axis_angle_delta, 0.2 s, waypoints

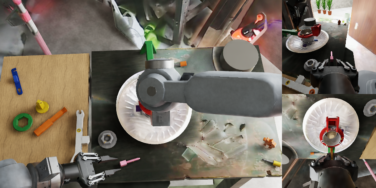R 552 64 98, 51 7 -86, -12 99 1, 8. L 322 149 22, 35 -74 -57, -92 -40 -5, 28. Camera 92 60 959, 43 4 -90, 8 -100 0

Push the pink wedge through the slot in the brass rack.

right position: 0.0 0.0 0.0; gripper: 0.0
left position: 0.3 -0.5 -0.6; rotation: 0.93 0.09 0.36 0.2
